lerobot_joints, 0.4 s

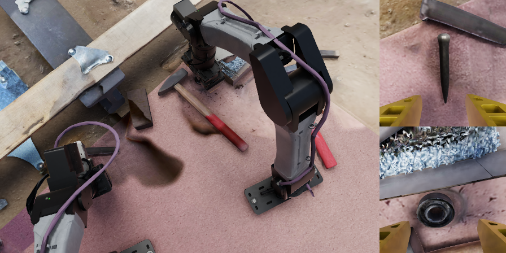R joints 9 116 81 -57 0 88, 360 -175 34, -3 0 -100, -98 -18 3, 63. L joints -10 67 32 -37 -3 -9, 221 200 53, 31 0 -95, -1 -100 -1, 40. Camera 49 13 801, 24 -12 -96, -43 -90 0
{"right_j1.pos": 8.7, "right_j2.pos": 116.2, "right_j3.pos": 81.2, "right_j4.pos": -56.8, "right_j5.pos": -0.2, "right_j6.pos": 88.4, "right_grip.pos": 67, "left_j1.pos": -10.0, "left_j2.pos": 66.7, "left_j3.pos": 31.8, "left_j4.pos": -37.4, "left_j5.pos": -3.1, "left_j6.pos": -9.2, "left_grip.pos": 42}

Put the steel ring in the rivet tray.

{"right_j1.pos": 8.6, "right_j2.pos": 117.9, "right_j3.pos": 78.3, "right_j4.pos": -50.4, "right_j5.pos": -0.1, "right_j6.pos": 88.3, "right_grip.pos": 56, "left_j1.pos": -10.0, "left_j2.pos": 66.7, "left_j3.pos": 31.8, "left_j4.pos": -37.4, "left_j5.pos": -3.1, "left_j6.pos": -9.2, "left_grip.pos": 43}
